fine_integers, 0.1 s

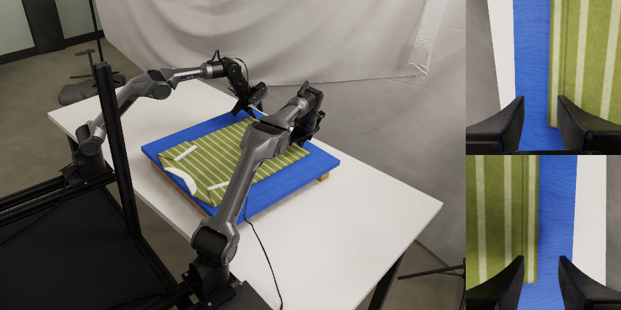R 542 -150 122, 32 21 -92, 95 -9 31, 33. L 564 88 120, 45 -19 -87, -88 9 -47, 31. Camera -402 -759 866, 57 57 -60, 71 -70 1
54206,-15009,12195,21841,20734,5893,3261,56361,8801,11988,-18660,21476,-6688,3059

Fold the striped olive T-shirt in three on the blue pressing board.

54833,-15128,11815,21840,20886,6017,3164,56785,9023,11380,-18719,21621,-6666,3022
